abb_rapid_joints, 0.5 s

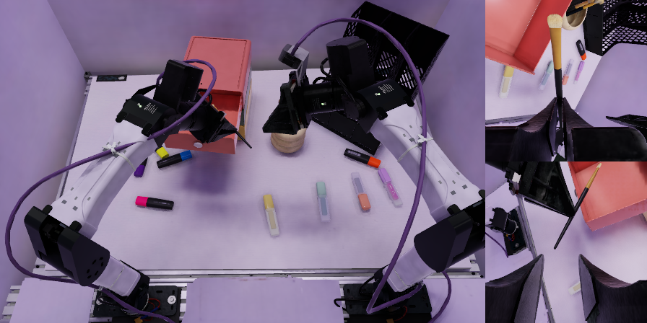R joints 25 89 96 -41 -49 -1, 295 -23 330, 17 91 -37, 86 -33 -40, 39. L joints -30 85 91 -52 6 -72, 319 65 280, 55 -43 -72, 42 -60 68, 6. Camera -184 20 942, 53 2 -85, -1 -100 -3
T_ROB_R: MoveAbsJ [24.9,88.7,95.6,-40.7,-48.8,-1.5], vmax, fine, tool0;
T_ROB_R: g_MoveTo 38.7;
T_ROB_L: MoveAbsJ [-29.8,85.3,91.1,-51.8,6.2,-71.6], vmax, fine, tool0;
T_ROB_L: g_MoveTo 5.6;

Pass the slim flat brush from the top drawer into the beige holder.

T_ROB_R: MoveAbsJ [24.6,88.7,95.6,-41.0,-48.7,-1.5], vmax, fine, tool0;
T_ROB_R: g_MoveTo 39.4;
T_ROB_L: MoveAbsJ [-28.9,69.9,53.8,11.7,33.7,-30.6], vmax, fine, tool0;
T_ROB_L: g_MoveTo 0.0;
